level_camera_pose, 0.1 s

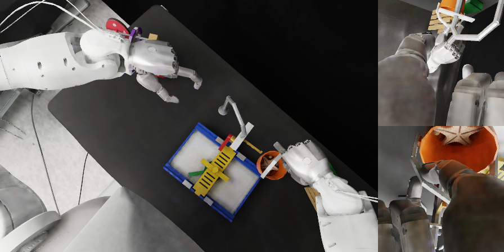R 270 823 95, -7 95 29, 31 30 -90, 6, tips -36 -92 189, -36 -106 191, -19 -80 96, 0 -82 92, 20 -87 81. L -12 686 239, 53 74 -42, 81 -31 49, 51, tips -48 71 199, -46 131 200, -17 78 100, 1 80 93, 21 83 84. Camera 998, 0 98 21, 100 0 0
R567706274493595529531530410006t500500500i500500500m500500500r500500500l500500500 L497672310553574458581469549051t500500500i500500500m500500500r500500500l500500500

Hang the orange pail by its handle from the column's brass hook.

R567706274487592538521540411000t500501500 L497672310553574458581469549052i500499500
